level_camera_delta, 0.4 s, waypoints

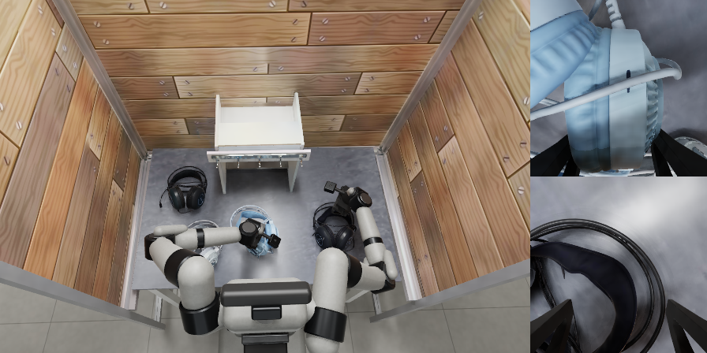R 336 1299 577, -29 95 8, 44 6 89, 74. L -33 1289 408, -8 99 -9, -38 -12 -92, 52. Camera 1394, 1 88 48, 100 -2 0

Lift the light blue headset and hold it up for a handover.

R367432498541486507499 L532488535542526505459
